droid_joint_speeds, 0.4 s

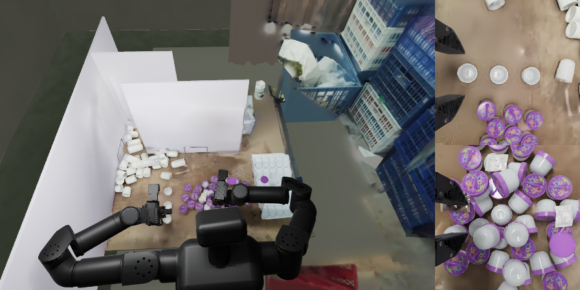R joints -62 -35 87 -119 -144 -6 -88, 331 -34 112, 9 -1 -100, -18 -98 0, 41. L joints -105 92 -126 -146 132 24 65, 285 270 168, 31 0 -95, 6 -100 1, 59. Camera -109 13 1417, 53 -3 -85, -5 -100 0

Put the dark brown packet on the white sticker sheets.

[-0.10, 0.15, 0.16, 0.07, -0.15, -0.15, 0.10, 0.63, 0.00, 0.00, 0.00, 0.00, 0.00, 0.00, 0.00, 0.44]
